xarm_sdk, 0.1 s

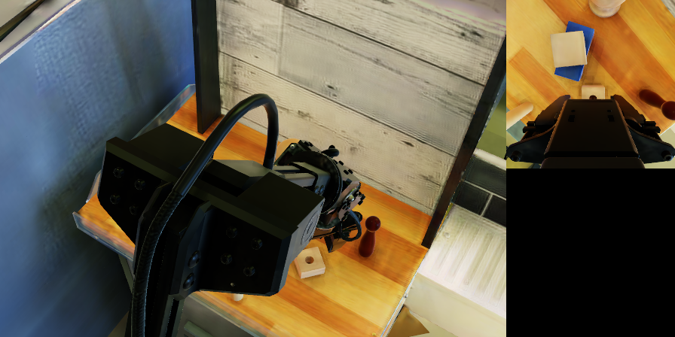R 338 49 53, 13 16 -98, 77 -64 0, 44. Camera 3 -112 667, 50 35 -79, 58 -82 0
arm.set_servo_cartesian([337.7, 49.0, 53.4, -179.9, -12.1, 50.0])
arm.set_gripper_position(669)

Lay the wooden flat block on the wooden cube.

arm.set_servo_cartesian([337.5, 46.9, 47.9, -179.9, -12.1, 49.8])
arm.set_gripper_position(679)
